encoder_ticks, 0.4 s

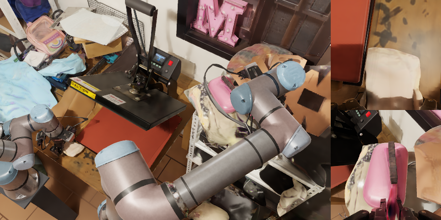R joints 59 -79 68 -79 -67 92, 607 -394 428, 20 32 -92, 84 -54 0, 18. L joints 49 -108 162 -148 -95 -135, 241 244 9, 1 -10 -99, -100 -8 0, 73. Camera -34 -444 1318, 45 26 -85, 50 -87 0
2715,1145,2821,1147,1288,3095,18,2602,819,3887,361,970,507,73

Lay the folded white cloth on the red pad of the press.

2646,1076,2831,1235,1287,3021,0,2576,657,3826,616,994,598,34
